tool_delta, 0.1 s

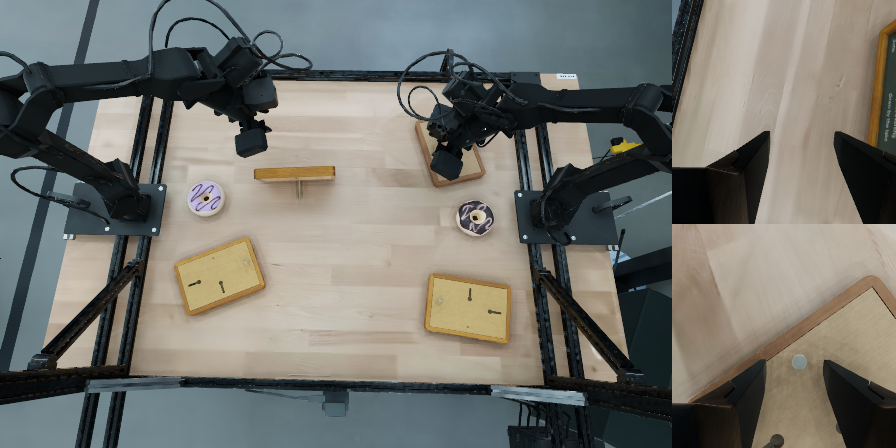R 229 837 447, -34 93 16, 38 -2 92, 35. L -158 762 473, 40 89 20, 18 14 -97, 40. Camera 884, -1 95 30, 100 1 0

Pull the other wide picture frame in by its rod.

R502501504500501500499 L504499502499500498501
